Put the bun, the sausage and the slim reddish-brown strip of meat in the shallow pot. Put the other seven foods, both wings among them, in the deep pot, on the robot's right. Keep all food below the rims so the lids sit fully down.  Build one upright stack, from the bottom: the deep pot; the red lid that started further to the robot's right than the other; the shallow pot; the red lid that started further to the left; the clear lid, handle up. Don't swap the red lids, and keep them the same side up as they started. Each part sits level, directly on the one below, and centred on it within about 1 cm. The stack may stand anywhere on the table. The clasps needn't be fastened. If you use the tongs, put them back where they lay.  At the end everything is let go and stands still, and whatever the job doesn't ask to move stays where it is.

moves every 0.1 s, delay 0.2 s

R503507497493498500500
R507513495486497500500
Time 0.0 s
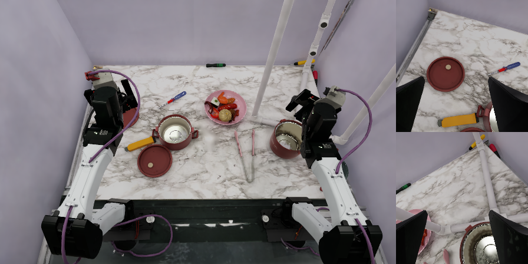C561 R598678379530519594589529466086 L430673381474526593595492529086

R511526487473493500483
R512531481464490500483
R511535474458487502469
R509540467453485503480
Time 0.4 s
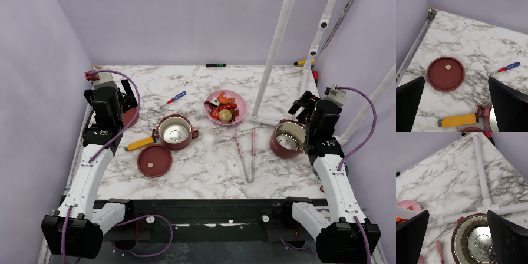C561 R602684378529534590589524462076 L430673381474526593595492529086

R511540465453486504476
R513535465455488504489
R517532468458490504490
R520528471460492504500
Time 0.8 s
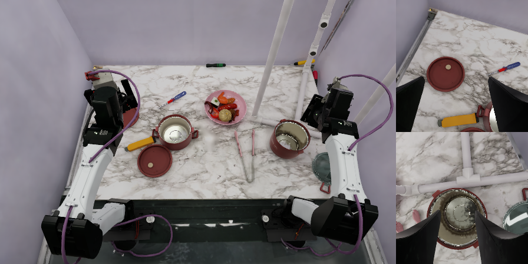C561 R608694372520569570592511462044 L430673381474526593595492529086

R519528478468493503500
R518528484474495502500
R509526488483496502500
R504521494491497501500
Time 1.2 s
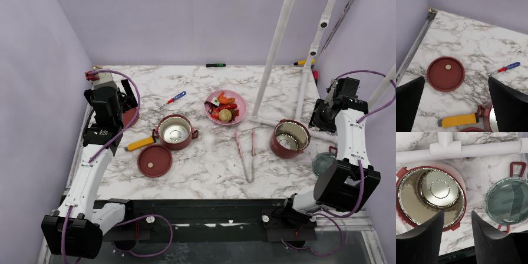C561 R615704367513591540594502465038 L430673381474526593595492529086

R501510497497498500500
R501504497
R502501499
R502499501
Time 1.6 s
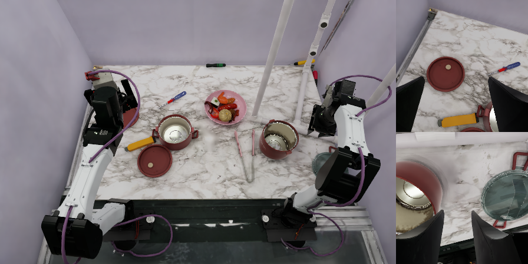C561 R616710365510595530594500467038 L430673381474526593595492529086

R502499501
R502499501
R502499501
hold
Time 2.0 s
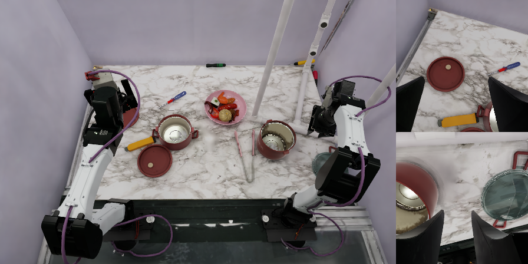C561 R616711365510595530595500467038 L430673381474526593595492529086

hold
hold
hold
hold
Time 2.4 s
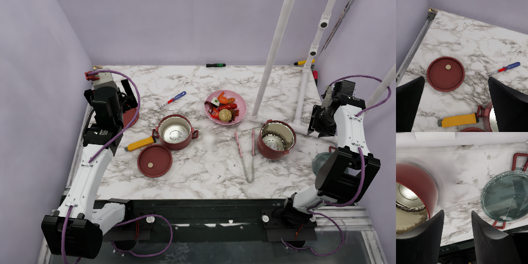C561 R616711365510595530595500468038 L430673381474526593595492529086

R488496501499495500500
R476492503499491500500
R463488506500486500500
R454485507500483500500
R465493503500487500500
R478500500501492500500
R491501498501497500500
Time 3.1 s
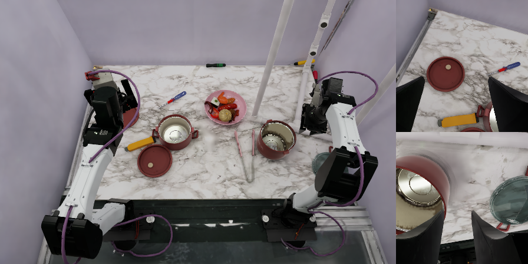C561 R606711367506595530598500481038 L430673381474526593595492529086

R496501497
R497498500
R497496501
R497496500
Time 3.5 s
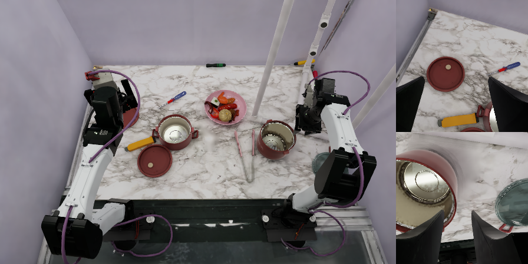C561 R603711367505595530599500485038 L430673381474526593595492529086

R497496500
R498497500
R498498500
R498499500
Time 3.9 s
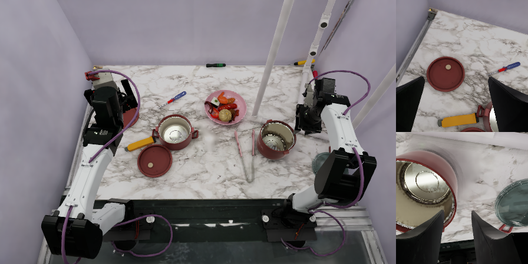C561 R603711367505595531599500485038 L430673381474526593595492529086

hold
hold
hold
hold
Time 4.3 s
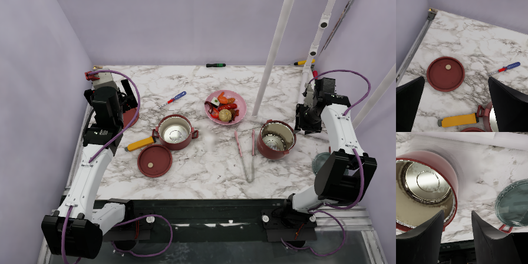C561 R603710367505595532599500485038 L430673381474526593595492529086

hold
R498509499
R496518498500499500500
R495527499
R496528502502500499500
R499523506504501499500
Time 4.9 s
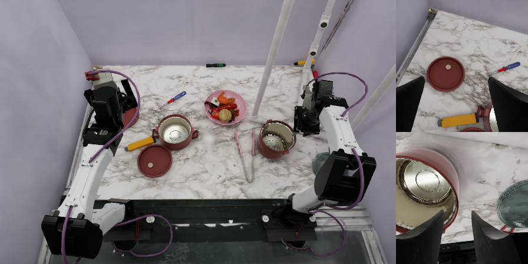C561 R602714366504595530599500486038 L430673381474526593595492529086

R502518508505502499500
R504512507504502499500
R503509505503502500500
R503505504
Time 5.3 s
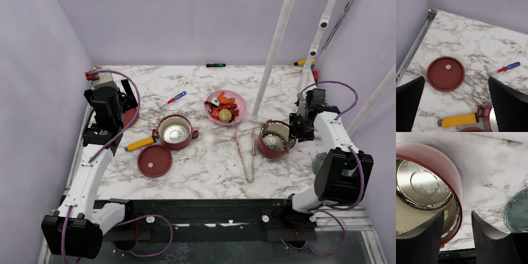C561 R600723364504595530599500488038 L430673381474526593595492529086

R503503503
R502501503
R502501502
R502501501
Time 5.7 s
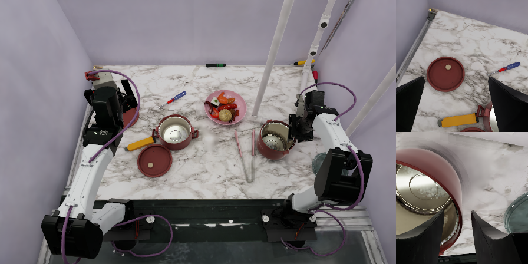C561 R600724365504595531599500488038 L430673381474526593595492529086

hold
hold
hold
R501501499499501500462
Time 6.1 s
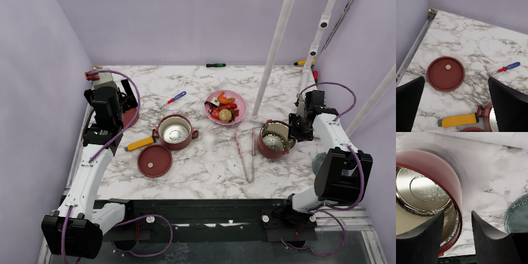C561 R600724366504595532599500488038 L430673381474526593595492529086

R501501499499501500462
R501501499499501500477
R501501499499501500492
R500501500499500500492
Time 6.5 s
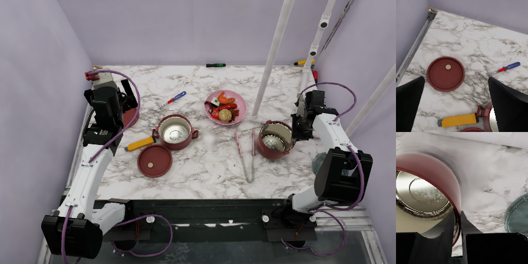C561 R601724366504595532599500487009 L430673381474526593595492529086

R500501499499500500492
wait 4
R498489499
R497477499
R488466496498496500492
R479457496499493500492
R458461493501486500492
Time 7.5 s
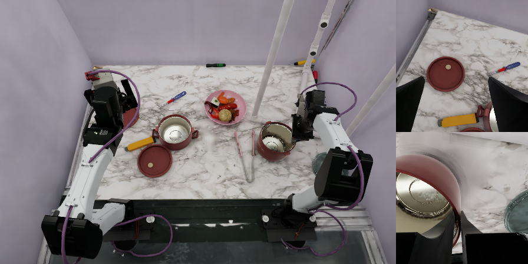C561 R601723365505595530599500486009 L430673381474526593595492529086

R440467488502480500492
R428473485503475501492
R425474486504474501492
R426478491505475502492
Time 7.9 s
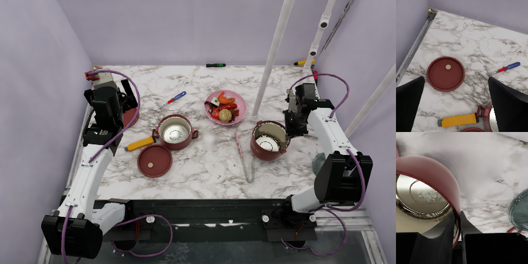C561 R588715364501596528600499502009 L430673381474526593595492529086

R426480495505475502492
R424482498506475503492
R422486500505475503492
R422493501504476503492
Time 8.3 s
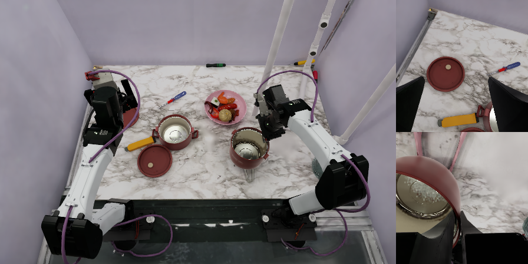C561 R564712359491596528595500532009 L430673381474526593595492529086

R421495503504476504492
R428500506506479505492
R434503510507482507492
R454509511507488507492
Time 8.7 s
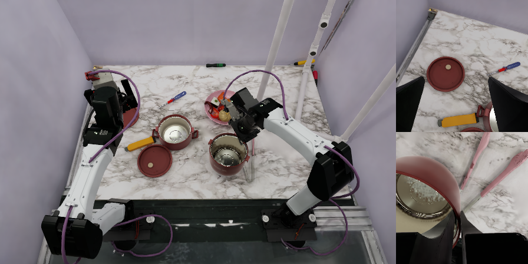C561 R544713357485596523584500554009 L430673381474526593595492529086

R469514511507492506492
R482513511506496506492
R490515507505497504492
R494514504503497503492
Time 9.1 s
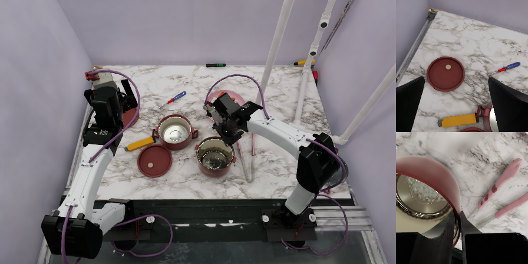C561 R531719358481596522577500564009 L430673381474526593595492529086

R494511502502497502492
R493505503503497503492
R494504501502496502492
R495504500502497502492
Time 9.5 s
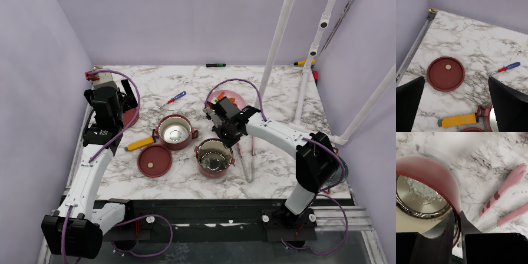C561 R530724359480595523577500564009 L430673381474526593595492529086

R495504500502497501492
R496504500502497501492
R496504500501497501492
R497504501501497501492
R496504501501497501492
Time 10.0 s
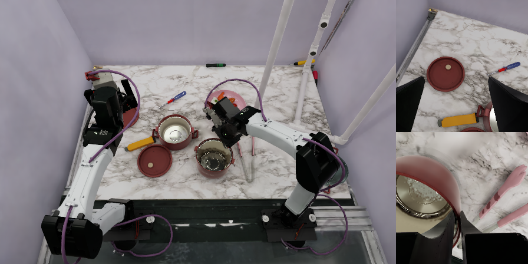C561 R530724359480595524577500564009 L430673381474526593595492529086

R497504501
R497504501
R497504501
R497504501
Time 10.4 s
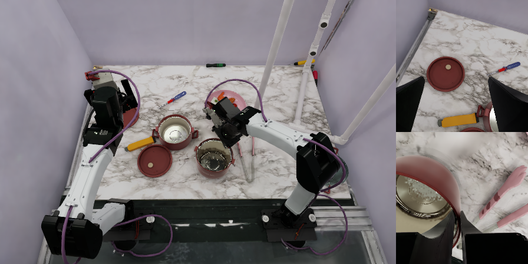C561 R530724359479595524577500564009 L430673381474526593595492529086

R497504501
R498502500500499500518
R500500500500500500518
R500500500500500500516
R501498500
R500497500
R500498500
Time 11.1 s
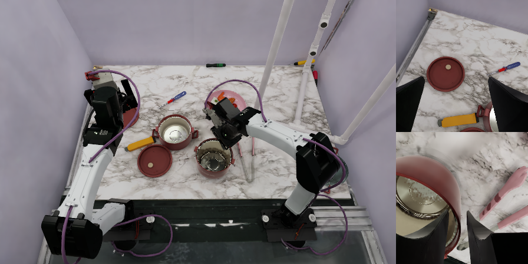C561 R530725359479595524576501564025 L430673381474526593595492529086

R500497499
R500497499
R500497500
R500497500
R500498500
R500498500
R500498500
R500498500
R500498500
R500498500
R500498500
R500498501
R500497501
R499498501
R499498501
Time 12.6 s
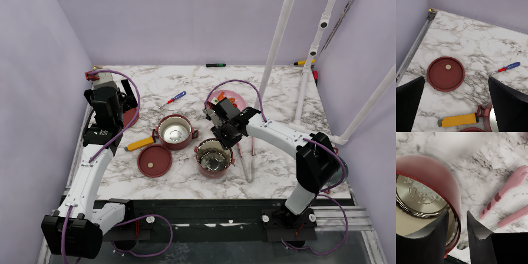C561 R530725358479595524576501564025 L430673381474526593595493529086

hold
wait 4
R500490499
R501480498
R503469498499501499500
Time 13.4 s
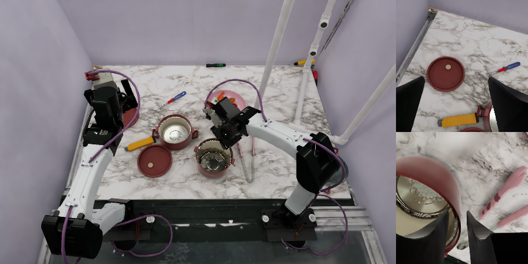C561 R530724359479595524576501564025 L430673381474526593595493529086

R507463498499502498500
R507463502498507499500
R505466506498511500500
R501477522498521502505
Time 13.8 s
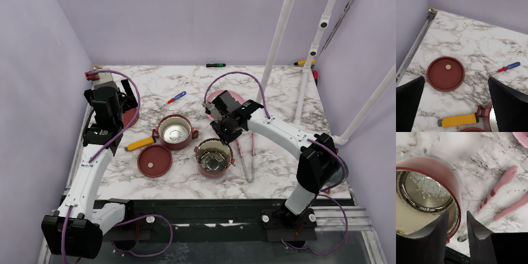C561 R529717360478594525576501564025 L430673381474526593595493529086

R498490539498530504505
R497506555498539505507
R497515563498544506500
R496517566501545507505
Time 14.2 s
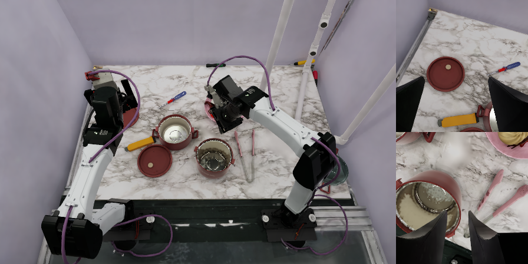C561 R527704366476593529583504555030 L430673381474526593595493529086

R494515569504546508500
R493516569506543508500
R492517570508542509500
R494522562508535507500
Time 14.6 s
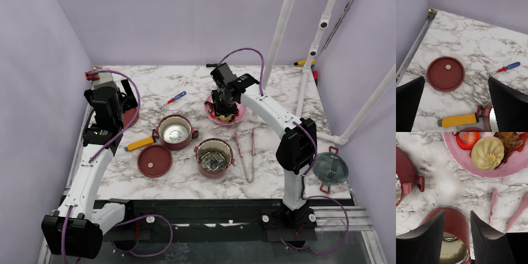C561 R524710387486592536598509514035 L430673381474526593595493529086

R495525554508529506500
R496526537506519503500
R495526525504511502500
R498517516504507501500
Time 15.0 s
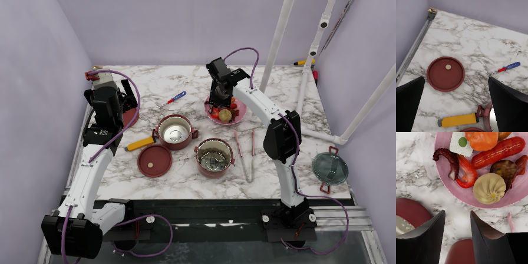C561 R522717402493590543598515486035 L430673381474526593595493529086

R499510513504505501500
R501507511504505500500
R502508509503504499500
R503508507502504499500
